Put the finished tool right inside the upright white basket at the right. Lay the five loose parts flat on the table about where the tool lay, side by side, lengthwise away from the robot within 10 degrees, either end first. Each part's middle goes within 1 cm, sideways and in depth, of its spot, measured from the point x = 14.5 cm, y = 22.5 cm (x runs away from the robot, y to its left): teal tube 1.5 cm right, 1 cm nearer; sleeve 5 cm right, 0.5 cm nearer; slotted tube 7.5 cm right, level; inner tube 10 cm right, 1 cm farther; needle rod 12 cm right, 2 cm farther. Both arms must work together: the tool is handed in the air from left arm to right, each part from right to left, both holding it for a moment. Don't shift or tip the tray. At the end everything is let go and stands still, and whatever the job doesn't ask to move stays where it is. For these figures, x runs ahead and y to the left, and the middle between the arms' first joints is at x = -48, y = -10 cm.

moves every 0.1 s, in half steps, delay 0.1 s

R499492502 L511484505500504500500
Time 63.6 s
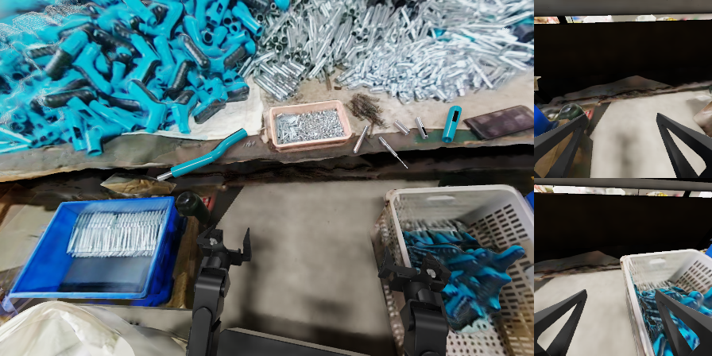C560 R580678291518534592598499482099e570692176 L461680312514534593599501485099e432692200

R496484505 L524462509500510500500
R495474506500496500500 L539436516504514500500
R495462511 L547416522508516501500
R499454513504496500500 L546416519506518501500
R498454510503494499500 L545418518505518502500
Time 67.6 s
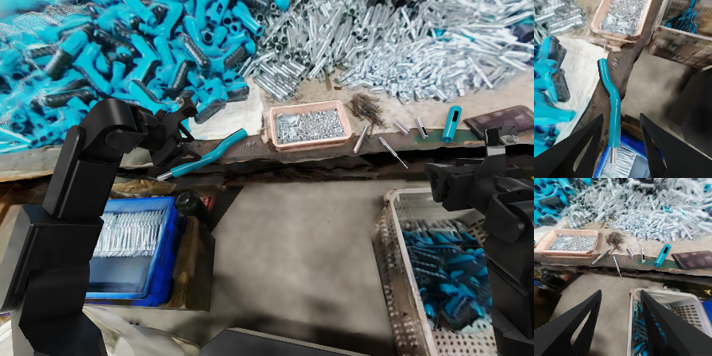C560 R576612318488554583599502512056e616641232 L451618337542586527538510408051e390605264

R515490520498500495500 L445502510497500512500
R512498517 L455498506499500508500
R505502513e519464498 L471508506499500506500
R501498512496498498500e522456495 L484512501e493470490
R515496507496500494500 L488514501500500504500e493466490
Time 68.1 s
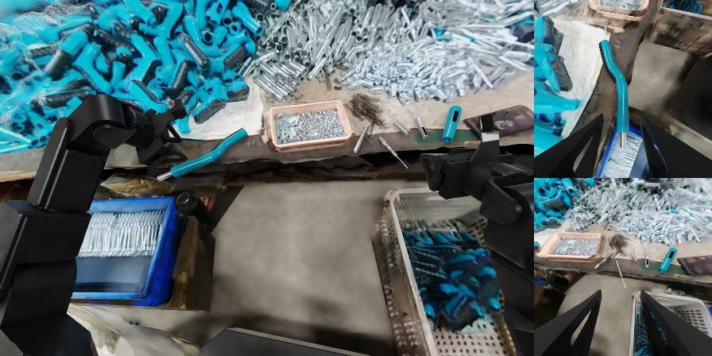C560 R576611322488555583599500514056e619633233 L444621339539588525536510407051e389599263

R512496508 L478510499500500509500
R506500507 L488506501
R506498507e518464495 L488514501
R503498508e520458494 L487516500500500504500e497472492
R516498503 L487516499e497464492
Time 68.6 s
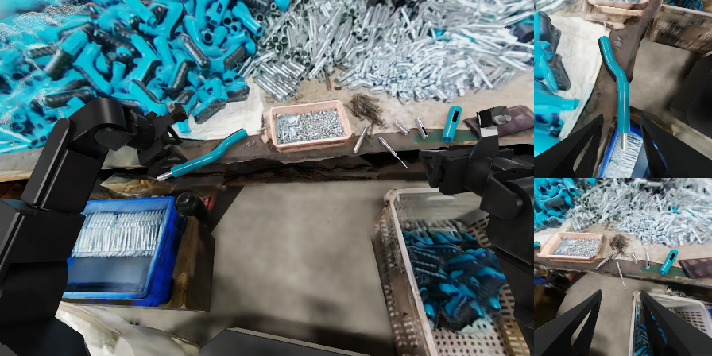C560 R576610323488555582599500515056e621628233 L443624339538589525536511407051e389595262

R510500502 L483500499499498506500
R505504502 L492490499
R505502502 L495498498
R505500502 L495498498
R506498501 L495498498
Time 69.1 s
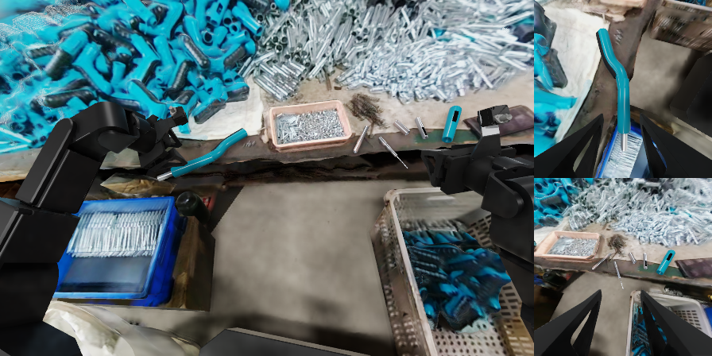C560 R577610323488556582599500514056e622626232 L441625339536590524536511407051e388592262

R504498500 L498496499
L500496500
hold
hold
hold
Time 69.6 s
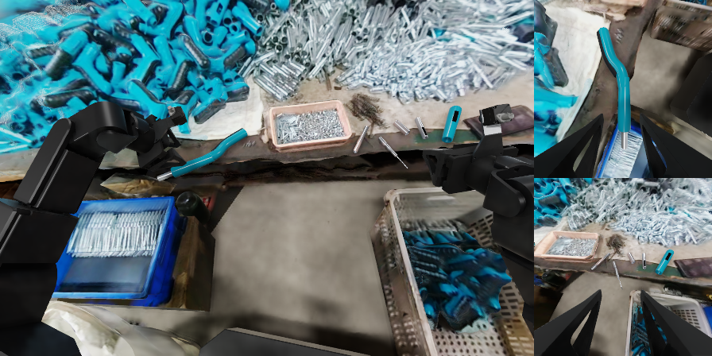C560 R577610323489556582599500514056e623625232 L440624339535590525536511407051e388592261

L502516501
L503532503502502501500
L501550503
Re511478494 L501564498e501510503
Re512474492 L502560496e499506502
R505498498 L495552496496500505500
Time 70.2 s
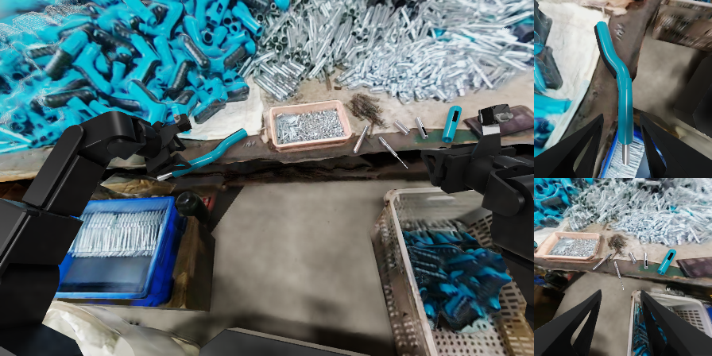C560 R578610323489556582599500514056e623624232 L441633340536590526536512408051e388593262

L503540497
R496500500 L502546495
R496500500e508480497 L502544495
R496500500e509478495 L501536494
L500530496
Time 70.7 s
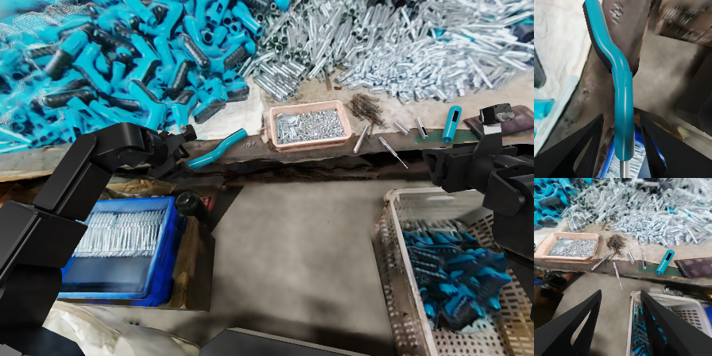C560 R577610324489556582599500513056e624622231 L441639340536590526536513408051e388595262

L500528496
L502522495
L502516496
L502514495
L502514496
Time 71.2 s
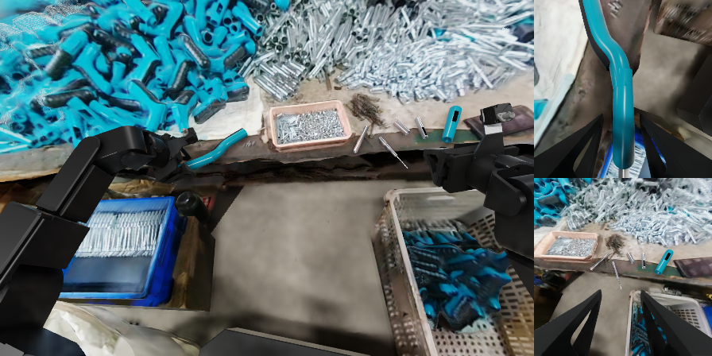C560 R578610323489556582599500513056e625620231 L441641340536590526536513408051e388596262

L502514496497502501460
L502514496497502501460
L502516495497502501463
L502516495497500501473
L502516495497500501473
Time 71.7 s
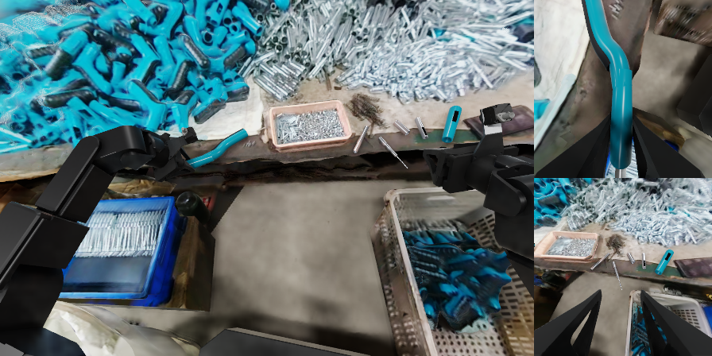C560 R578610323489556582599500514056e625620231 L441640341536589527536513408028e388596262

L502516495497502501473
R492498499495500506512 L502496495
R483496499492498512512 L502478495496500500490
R473490501492498518506e493486515 L503448497496498498490
R463490503489498524500e488484521 L505420504502496496490
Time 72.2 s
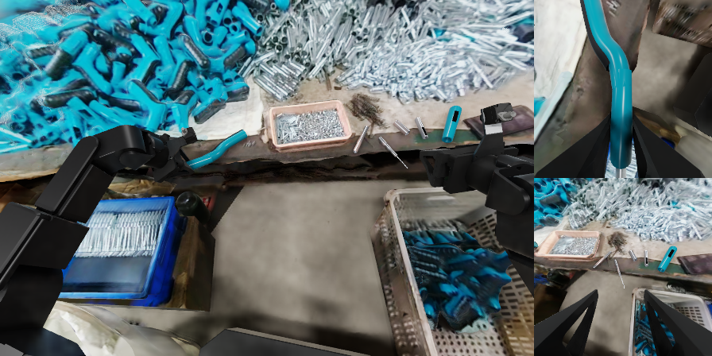C560 R576610322483559579599510513067e625619232 L440640338535591522537508407027e388595261

R464486506490496517500 L506402511508496493490
R463494505487496518500 L521396507507496490490
R466494507487500523500 L532402502505492489490
R466486507489498524500 L540402499506494487490
R466484507489498524500e487482518 L564416485505496485490e506458496
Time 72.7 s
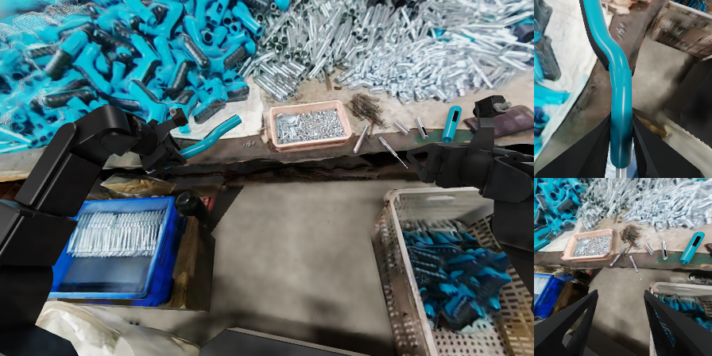C560 R567608321472564572595527514067e622617236 L442624337538590522544503410027e388590261

R468484507488500525500e490478517 L578432483505494485490e506462496
R475488506487500518500 L581450471502498490490
R469496506486498522500 L584466470501496487490
R460494506487498525500 L589470468502496486490
R464488506487498525500e485492519 L593472465502498486490
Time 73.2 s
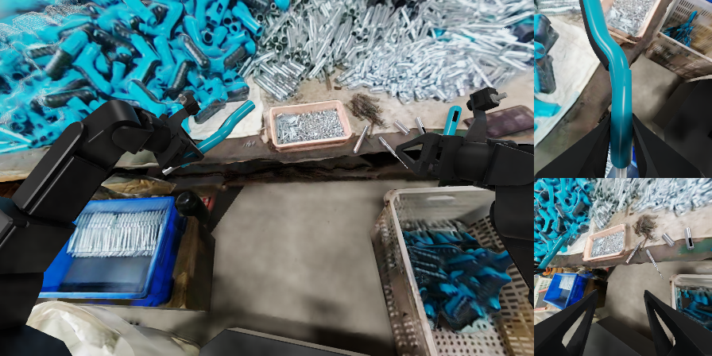C560 R560605320458564564588547510067e620614239 L458618333545586525555496416027e388586260

R479494508492498514500e494484508 L566474475503504493490
R486488511495502511500 L564478474501504492490
R478496505489500519500 L572476478500494487490
R464496506485498524500 L587478467500496485490
R475496506491498516500e487498514 L570478472502504490490
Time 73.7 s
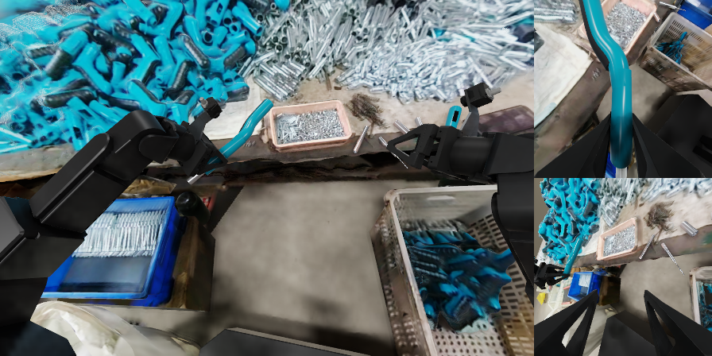C560 R554603320448563558579560507067e618613242 L472618328550582527560489421027e390586262

R477498507491498516500e491496511 L565478473501504492490
R478496505487502518500 L570472477500494485490
R473490507487500523500 L587474469501496483490
R473490507493496516500 L569476470502504490490
R475494506491498516500 L563476472502502490490
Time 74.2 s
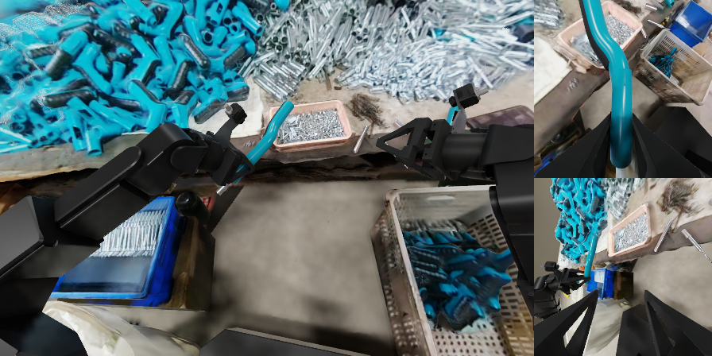C560 R548601320438559552571571503067e614613245 L486618322555579526562482423027e395586266

R473496505486500522500 L568472476502492486490
R463492505487498525500 L586474466500496485490
R473502505490498517500e485510513 L570476468502504490490
R467514514491498516500e480516515 L563476472502502490490
R460520521489502515500 L565472477500492485490
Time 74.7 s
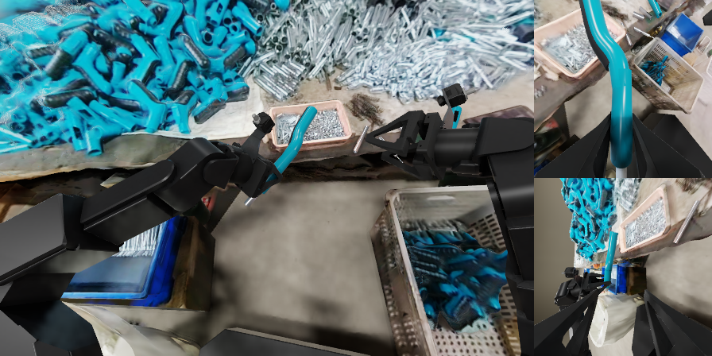C560 R543599319430554547560580498067e610615249 L498618319559576529567475430027e402587271

R440524521485498519500 L584474466500496485490e548518535
R452520513489496515500 L568476467502504490490e538516528
R463526523494500508500 L555476475502504490490
R463532529496500505500 L541472488502496490490
R450540528493498506500 L544468485503498488490
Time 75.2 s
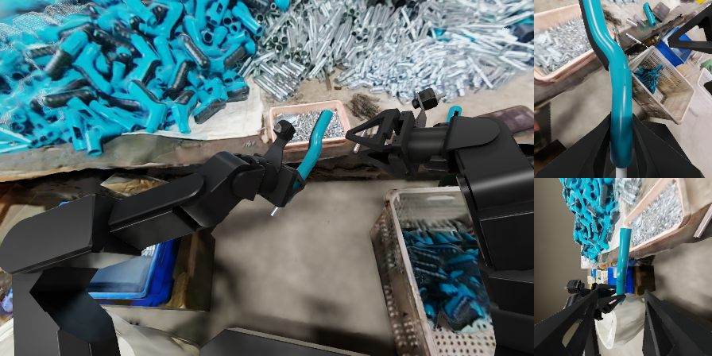C560 R533602323425550544553585494067e604619253 L510619315561572531570469436027e408590276

R464532521496500505500 L542472480504504491490
R474530519 L525476485502504495490
R478528519 L511474496
R473528516 L512472499504502495490
R475528515 L510472498504502495490
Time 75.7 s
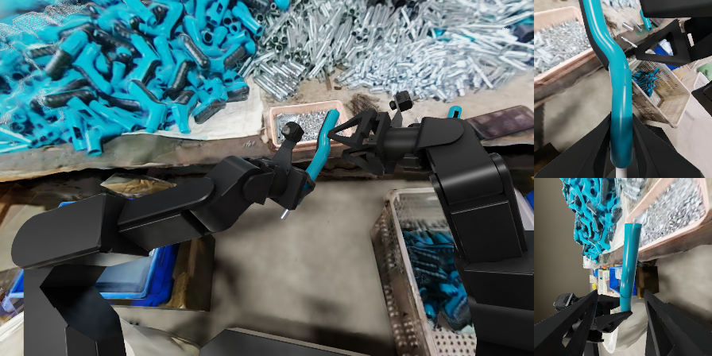C560 R527605327424549544552585494067e599622256 L514619312563571531569467435027e411591278

R478528514 L509474500
R483524512 L510480498
R484524510 L507486499
R483526512 L504488500
R481526513 L501488503
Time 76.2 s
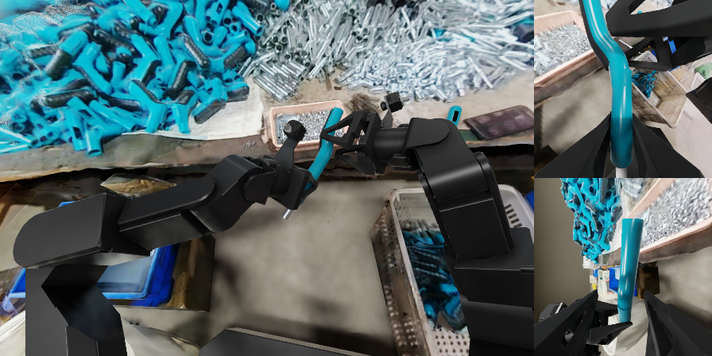C560 R524607328425549544552585494067e597623257 L515617312564570531568467434027e411591278

R482526511 L499492502
R487522509
R492518507
R491518505
R491518505
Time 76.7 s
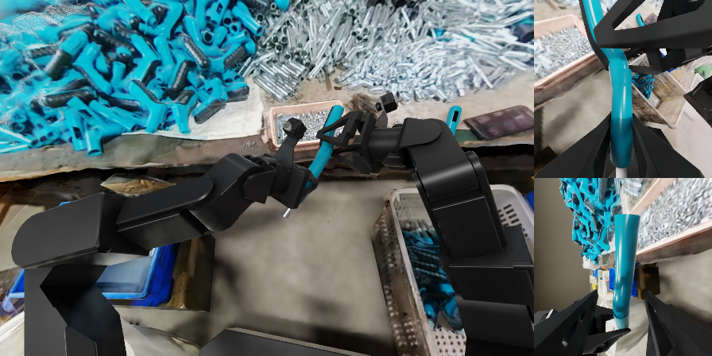C560 R523608329425549544552585493067e595623257 L515616312565570531567467434027e411590278

R494514504
R498506504
hold
hold
hold
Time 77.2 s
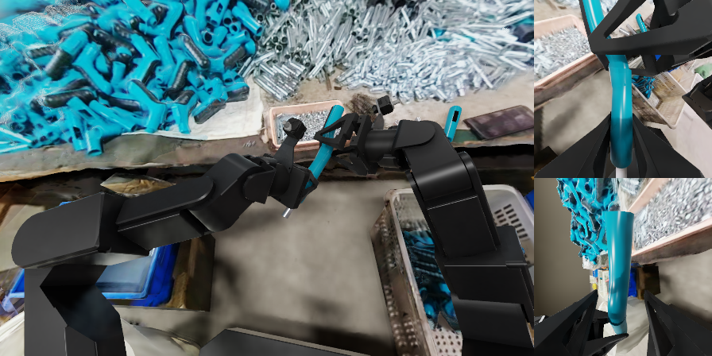C560 R522610330424549543551585492067e595624258 L515616312565570531567467434027e411590278

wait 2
R500500500500500500460
R500500500500500500460
R500500500500500500460
R500500500500500500468
R500500500500500500474
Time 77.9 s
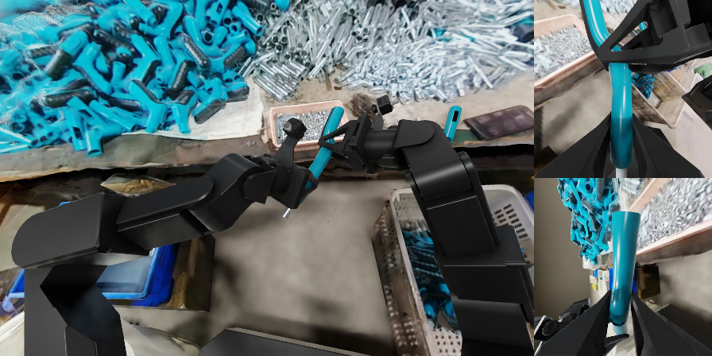C560 R522610330424549543551586493027e594624258 L515616312565570531567467434027e411590278

R500500500500500500474
R500500500500500500474
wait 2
L500500500500500500525
L500500500500500500525
L500500500500500500522
R500496500500500500475
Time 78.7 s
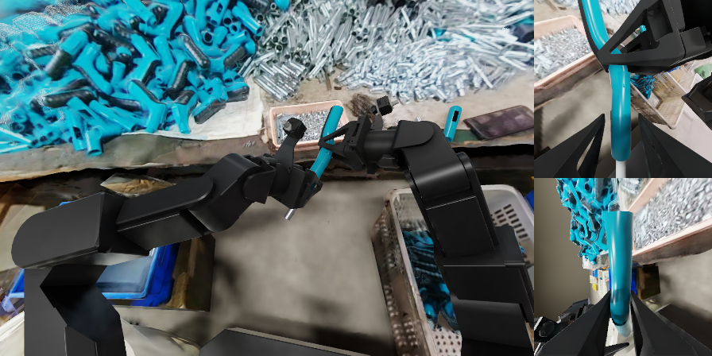C560 R522611330424549543551585492025e594625258 L515616312565569531567467434050e411590277

R500494500500500500475
R500494500500500500475
hold
R498496499 L480480491
R498496499 L462458483
R498496499 L466462487
R513498495502496496490 L459464493505500502500
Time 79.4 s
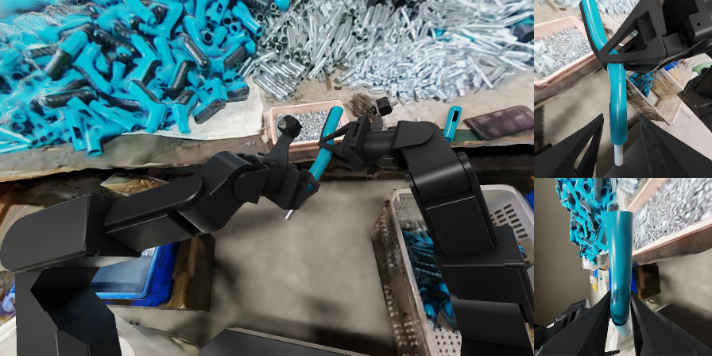C560 R522611330424550543551585492025e595624257 L511609310565569532567467434051e407588275

R526500490502494495490 L454470486504506506500
R543500493502496495490 L441452491508504506500
R543498498 L457468498505500504500
R552500491503498493490 L471486506510506507500
R566502480506490492490 L473500512514514513500e485502489
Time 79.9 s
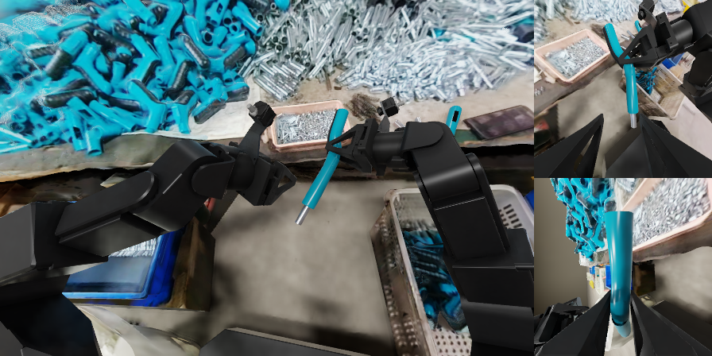C560 R526612327423552538555583496025e600623254 L503602307564571531564475427051e400583269

R590506477505490489490 L458500525513510515500
R590506475505490489490 L459500532511506514500
R580506475505490489490 L460502535513506515500
R578506474503488488490 L462504531510508516500
R558502484501494492490 L469508525504502511500
